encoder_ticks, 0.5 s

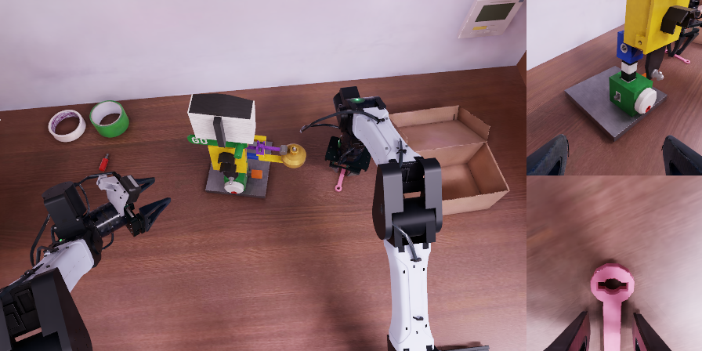R joints 2 140 116 -65 0 26, 471 -230 13, 0 0 -100, -40 -91 0, 28. L joints 16 99 45 15 67 37, 390 206 148, 56 -80 -23, -82 -57 0, 58. Camera -1 1 919, 47 -3 -88, -9 -100 -2
2067,3643,3364,1303,2047,2343,28,2230,3171,2558,2219,2811,2466,58

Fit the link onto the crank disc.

2068,3636,3389,1273,2047,2344,0,2230,3171,2558,2219,2811,2466,58
